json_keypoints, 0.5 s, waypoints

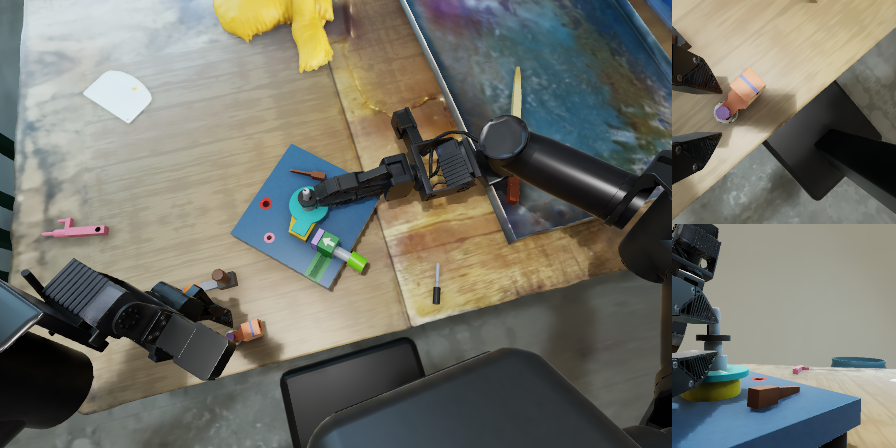R 422 -1 108, 0 100 0, 2 0 -100, 25. L 236 221 84, -15 -17 -97, -75 66 1, 36. Camera 170 38 709, 31 -8 -95, -25 -97 0
{"right": {"points": [422.0, -121.2, 108.6, 421.3, -1.2, 130.7, 422.0, -1.3, 85.7]}, "left": {"points": [254.4, 241.5, 201.3, 215.0, 239.8, 84.6, 256.9, 203.2, 84.3]}}

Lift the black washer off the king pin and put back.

{"right": {"points": [419.8, -115.6, 108.6, 419.3, 4.5, 130.3, 419.7, 4.4, 85.9]}, "left": {"points": [254.4, 241.4, 201.4, 214.8, 239.8, 84.7, 257.0, 203.0, 84.3]}}
